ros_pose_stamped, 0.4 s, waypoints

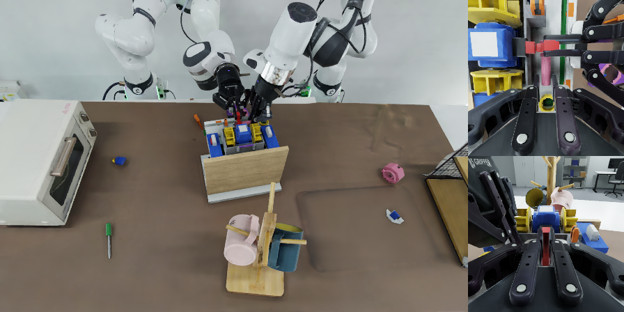R 416 0 237, 97 19 -13, 19 -98 1, 10. L 417 48 216, 5 -25 -97, -98 -19 0, 19. Camera 1031 -35 884, -58 3 -81, 1 100 2
right_pose: {position: {x: 0.4159, y: -0.0001, z: 0.2375}, orientation: {x: -0.749, y: -0.076, z: -0.656, w: 0.061}}
right_gripper: {position: 0.0098}
left_pose: {position: {x: 0.4174, y: 0.0485, z: 0.2164}, orientation: {x: 0.766, y: -0.629, z: 0.102, w: 0.081}}
left_gripper: {position: 0.0186}

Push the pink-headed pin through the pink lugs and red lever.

right_pose: {position: {x: 0.4159, y: -0.0003, z: 0.2374}, orientation: {x: -0.749, y: -0.079, z: -0.655, w: 0.059}}
right_gripper: {position: 0.0248}
left_pose: {position: {x: 0.4174, y: 0.0487, z: 0.2168}, orientation: {x: 0.762, y: -0.634, z: 0.098, w: 0.082}}
left_gripper: {position: 0.0183}
